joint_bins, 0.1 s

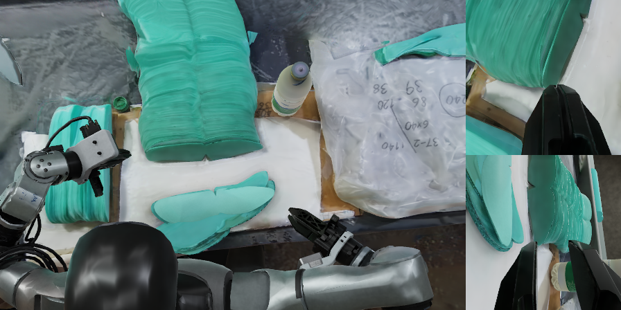R joints 18 -116 56 -16 -36 -26 -76, 113 -219 120, 60 71 -36, 52 -1 85, 20. L joints -41 65 -9 -37 -43 70 -48, 245 92 119, 23 -64 -73, -94 -34 1, 0. Camera 117 -108 909, 14 0 -99, -6 -100 0

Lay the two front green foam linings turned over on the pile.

128 128 128 128 128 128 128 63 128 128 128 128 128 128 128 0
